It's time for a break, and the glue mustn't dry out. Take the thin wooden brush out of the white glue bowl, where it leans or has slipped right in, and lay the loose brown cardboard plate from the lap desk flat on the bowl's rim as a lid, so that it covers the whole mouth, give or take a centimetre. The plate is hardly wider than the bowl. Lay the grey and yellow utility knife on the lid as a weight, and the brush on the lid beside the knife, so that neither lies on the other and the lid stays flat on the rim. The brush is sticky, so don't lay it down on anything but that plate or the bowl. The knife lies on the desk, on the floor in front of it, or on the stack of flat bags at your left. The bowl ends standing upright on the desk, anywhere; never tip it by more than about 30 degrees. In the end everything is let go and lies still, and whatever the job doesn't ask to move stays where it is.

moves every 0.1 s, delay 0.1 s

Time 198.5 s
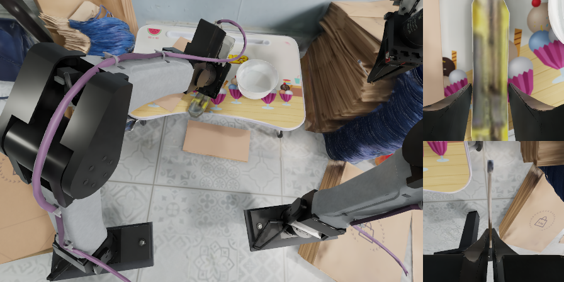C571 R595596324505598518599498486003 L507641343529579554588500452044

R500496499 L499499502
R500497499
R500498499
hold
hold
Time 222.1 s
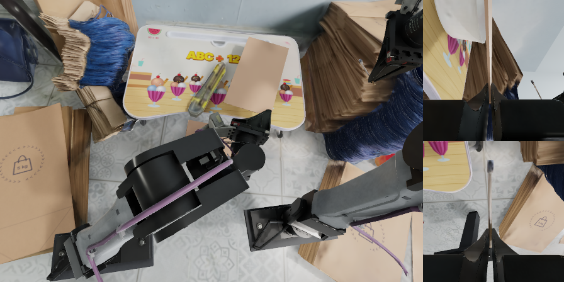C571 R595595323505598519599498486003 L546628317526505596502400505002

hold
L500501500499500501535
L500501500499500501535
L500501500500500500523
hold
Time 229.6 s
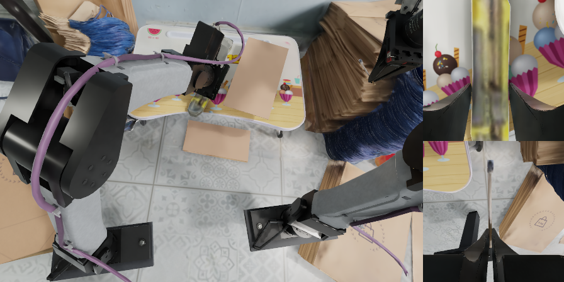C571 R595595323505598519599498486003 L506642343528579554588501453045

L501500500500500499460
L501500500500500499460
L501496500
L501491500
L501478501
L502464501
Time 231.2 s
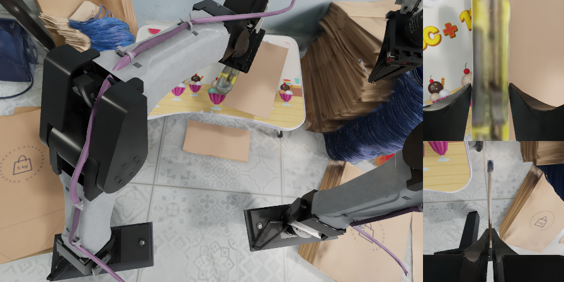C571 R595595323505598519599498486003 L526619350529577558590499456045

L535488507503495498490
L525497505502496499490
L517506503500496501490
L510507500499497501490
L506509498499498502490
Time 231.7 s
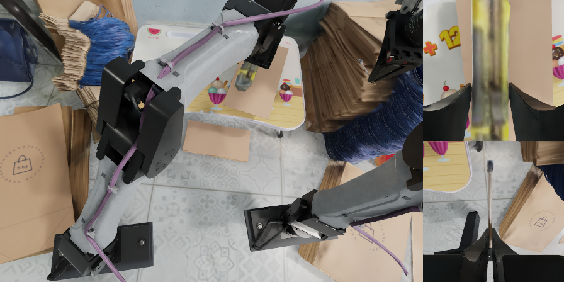C571 R595595323505598519599498486003 L537620353528576559591499459045

L505507496
L505505496499499501490
L505505496
L505506496499499502490
L505505495
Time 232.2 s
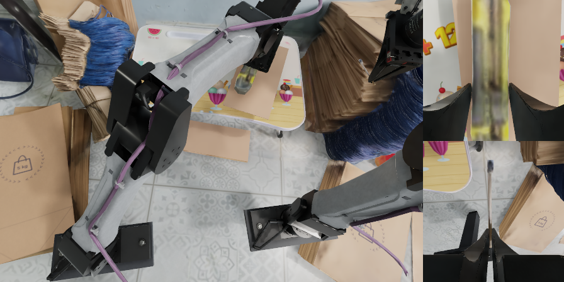C571 R595595323505598519599498486003 L537624354526577558592499460045

L505504496
L505502496500500501490
L504502496
L505502496
L504500496
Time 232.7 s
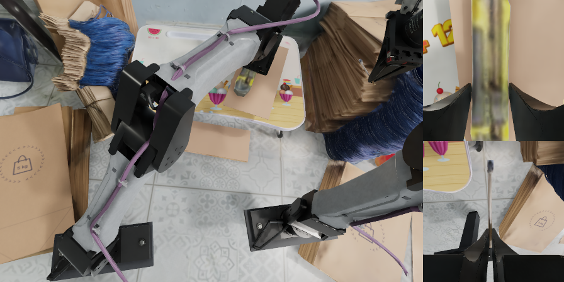C571 R595595323505598519599498486003 L537627354524579556592500461045

L505499496
L504499496
L504499496
L504499496
L504499496
L503500497
hold
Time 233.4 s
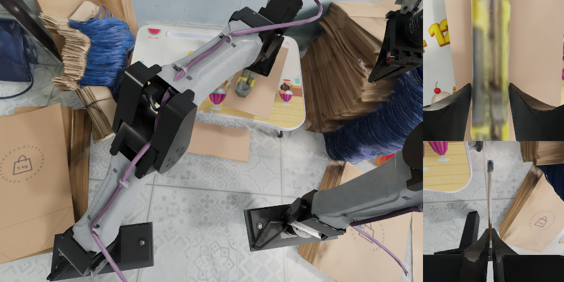C571 R595595323505598519599498486003 L539627353524579557592500460045

hold
hold
hold
L499500500499500501524
L499500500499500501524
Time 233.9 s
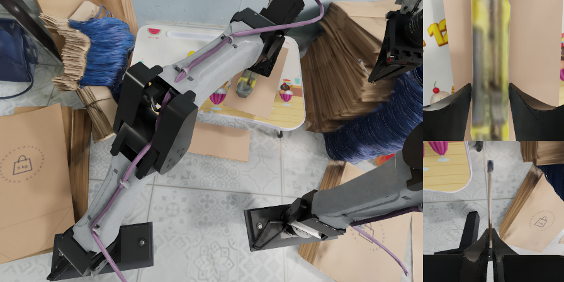C571 R595595323505598519599498486003 L539627353524579557592500461045

L499500500499500500521
hold
L499502500
hold
hold
hold
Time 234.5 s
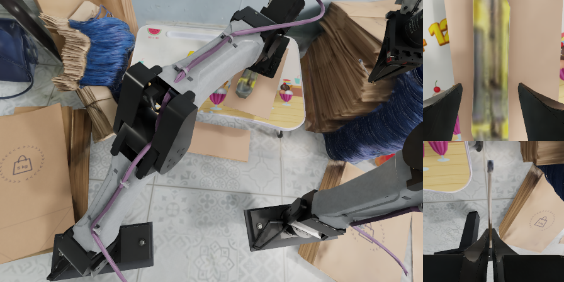C571 R595595323505598519599498486003 L539627352524579557592501461067

hold
L500496498
L500491497501500499500
R494503503502501500498 L499478494502501498500
R487506505503503500498 L497466490503501497500
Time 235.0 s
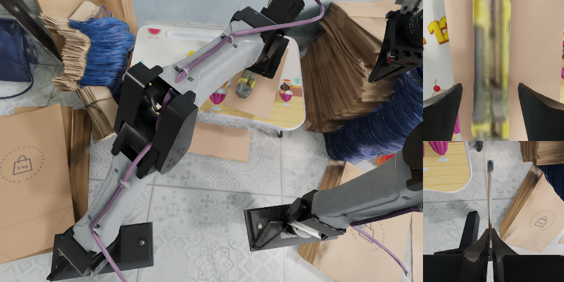C571 R595596324505598520599498486003 L538627352523579556592501461067

R475512507505505500498 L490459487504500497500
R464514509507506500498 L486451485505499496500
R462513508507507501498 L486451486506499495500
R462514507506509501498 L477459485505497496500
R462516508507510501498 L467469482503496498500
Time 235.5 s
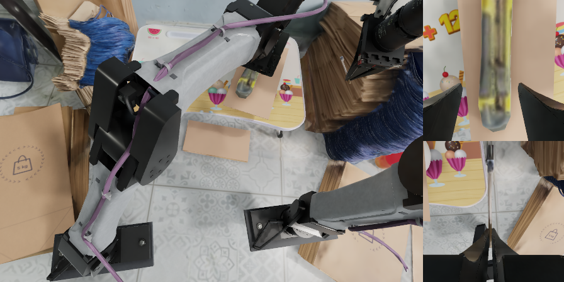C571 R585601328506596529599499483003 L535618348525578558592500461067

R460518509507511501498 L461475480502494499500
R461517508507511501498 L456475482503493499500
R462517508507512501498 L454474483503492499500
R463517507507512500498 L453474483503492499500
R475512503504510500498 L467478489504494499500
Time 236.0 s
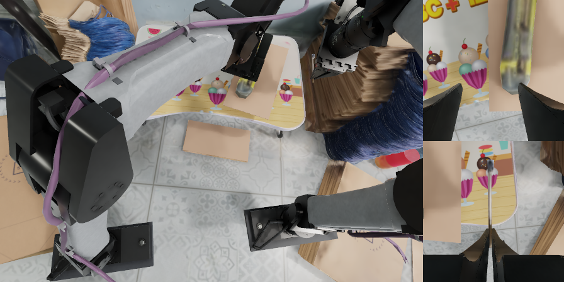C571 R569609334508592539597501476003 L521613339521578558594500466067

R476512503505510500498 L467480488504494499500
R474513507507511500498 L463483484503494499500
R466516508507510500498 L455483480502493499500
R476512504505509500498 L465481488503494499500
R481513503504509499498 L466481487504494499500
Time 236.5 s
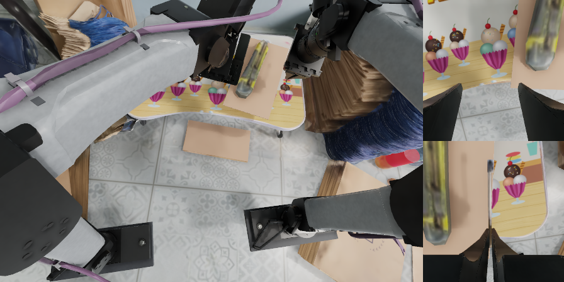C571 R556614338511588546595504469003 L508608333517578560596499473067

R482516504503510499498 L463485482503494500500
R476520505503509499498 L456485479502493500500
R484519503501508499498 L466485486503494500500
R492524499497506498498 L465486484503494500500
R498525499496505498498 L462490480501494501500
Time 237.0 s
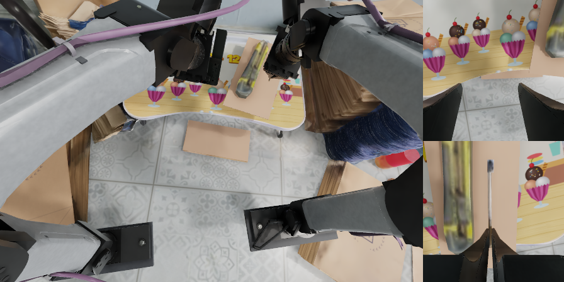C571 R548617341515585551593506463003 L497603328514577563598499479067

R496527499495504498498 L455489477501493501500
R497522497495503498498 L466488484502495500500
R498520497495502498498 L467489482502495500500
R499519497496502498498 L463492479501495501500
R499520497495502498498 L459493476500495501500
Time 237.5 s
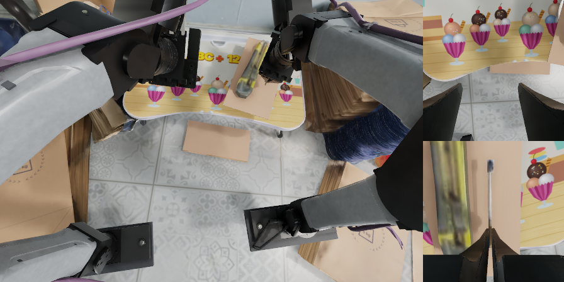C571 R547623341517586547592503461003 L485599324510576564599498486067

R499519497495502498498 L465491480501496501500
R499518497495501498498 L472493482
R498515498496501498498 L483499486
R498512498497501499498 L490502489
R498509499 L495503491
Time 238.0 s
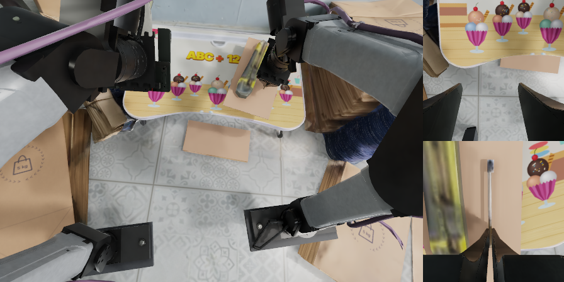C571 R548627341518588543592501460003 L473596318505576565600499494067

R498507499 L495503491
R498507499 L495502491
R498507499 L496501494
R498507499499501499514 L498500497
R499506499499501499513 L499501498
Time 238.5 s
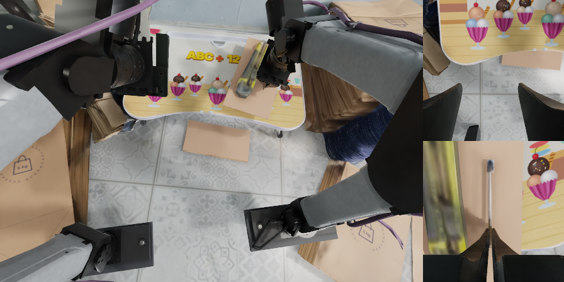C571 R547628340518589542592500460004 L472596316505576565600500492067

R499504500499501499510
R500502500
hold
hold
hold
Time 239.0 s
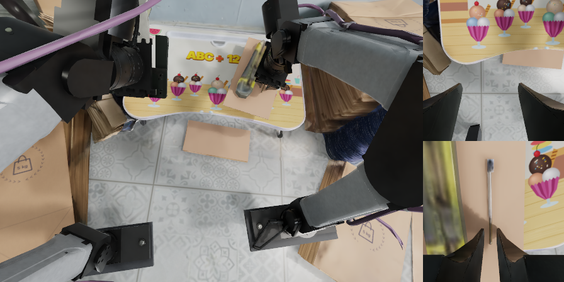C571 R547630340519589541591499459015 L472597316505576564600500492067

hold
R500495501502500500500
R500492501
R500483501505500501500
R500474501508500502500
R500464496510500502535
R501459489510499503535
R503463476507499502519
R505469467503499501500
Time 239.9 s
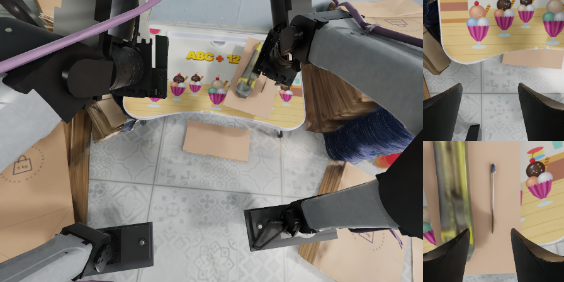C571 R547620340518585549591504459049 L472597316505576564600500492067

R504476468
R503479472
R503483475
R504486477500499500500
R503488481
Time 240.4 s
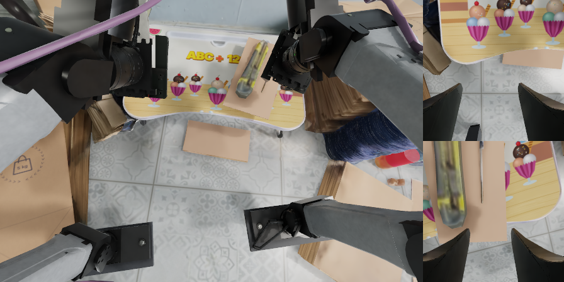C571 R549611330517584551592505460049 L472597316505576564600500492067

R503491483
R502493485
R502494486
R502494486
R502494487
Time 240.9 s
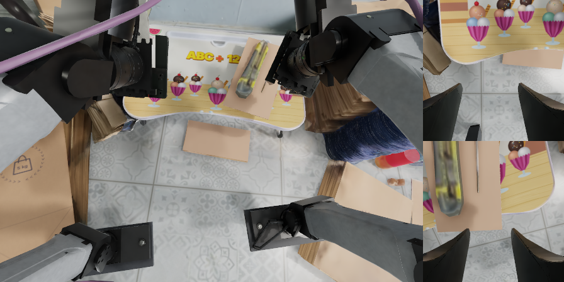C571 R549606325517584551592505461049 L472597316505576565600500492067

R502494487
R502495489
R502497491
R502498493
R502499493
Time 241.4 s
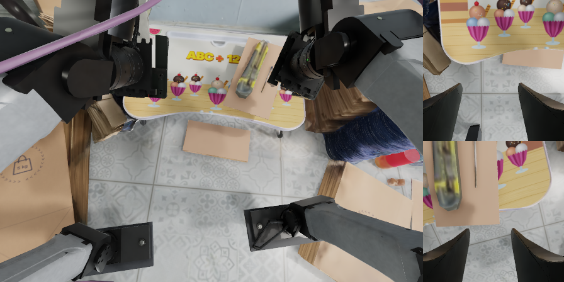C571 R550605323517584551592505461049 L472597316505576565600500492067

R502499493
R501499493
R501499495
R501501497
R500501499
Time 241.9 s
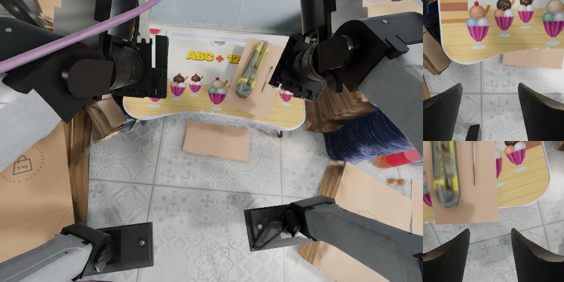C571 R550604321517584551592505461049 L472597316505576565600500492067

R500501499
hold
hold
hold
hold
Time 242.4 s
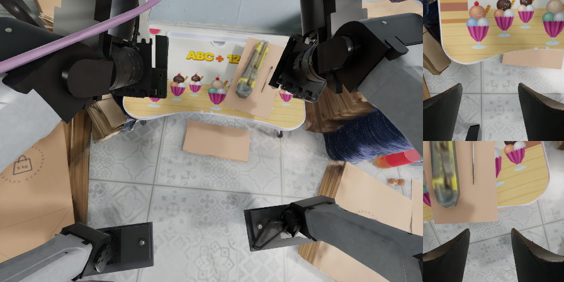C571 R550604321517584551592505461049 L472597316505576565600500492067

hold
hold
hold
hold
hold
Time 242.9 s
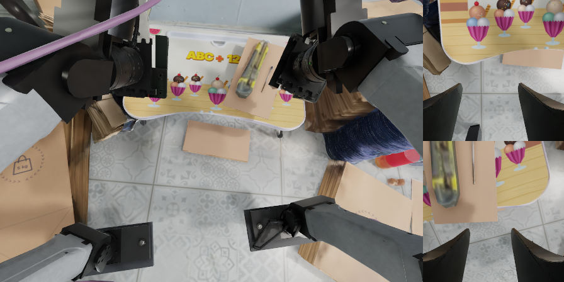C571 R550604321517584551592505461049 L472597316505576565600500492067

hold
hold
hold
hold
hold
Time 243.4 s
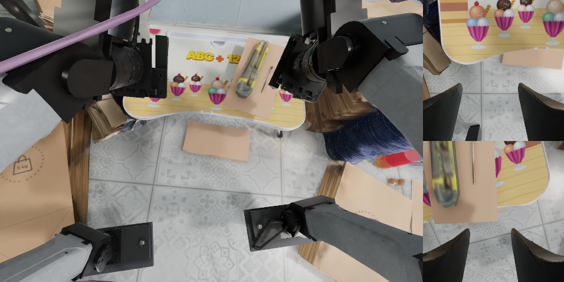C571 R550604321517584551592505461049 L472597316505576565600500492067

done
